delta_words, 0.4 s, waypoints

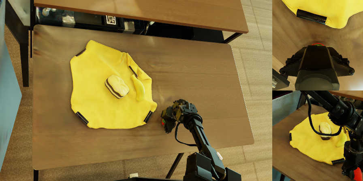R 407 700 157, 16 99 -4, 30 -1 95, 37. Camera 721, 37 88 31, 92 -39 0

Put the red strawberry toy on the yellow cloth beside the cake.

R up 15 away 5 tipnear 1 close 37
